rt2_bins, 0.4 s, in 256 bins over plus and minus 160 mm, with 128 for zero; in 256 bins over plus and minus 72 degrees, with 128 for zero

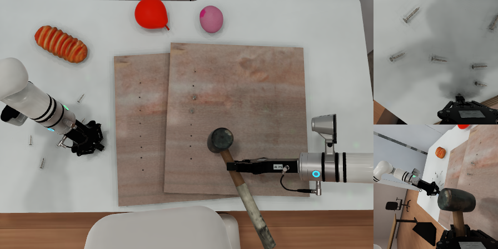R 221 -140 122, 6 89 -44, 22 -45 -87, 24. L 284 179 11, -23 -36 -90, 85 -53 0, 3. Camera 144 -11 881, 22 -3 -98, -2 -100 3

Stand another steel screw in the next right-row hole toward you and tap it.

0 123 123 128 128 128 129 255 128 128 128 128 128 128 255
